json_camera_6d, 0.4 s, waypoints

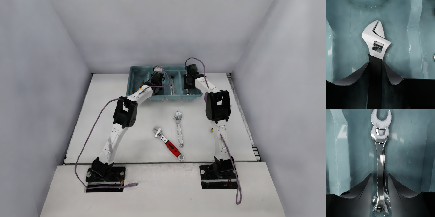R 181 -165 1073, -6 -13 99, 100 -5 5, 27. L -48 -179 1081, 0 -40 92, 100 5 2, 23. Camera 852, 1 -53 -85
{"right": {"position": [0.181, -0.165, 1.073], "rotation": [-0.046, -0.990, -0.131, 0.997, -0.053, 0.052], "gripper": 0.027}, "left": {"position": [-0.048, -0.179, 1.081], "rotation": [0.052, -0.914, -0.402, 0.999, 0.049, 0.019], "gripper": 0.023}}

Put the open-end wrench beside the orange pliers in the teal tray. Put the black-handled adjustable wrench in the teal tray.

{"right": {"position": [0.181, -0.190, 1.029], "rotation": [-0.058, -0.985, -0.165, 0.996, -0.068, 0.051], "gripper": 0.027}, "left": {"position": [-0.043, -0.190, 1.086], "rotation": [0.033, -0.892, -0.450, 0.998, 0.050, -0.026], "gripper": 0.039}}
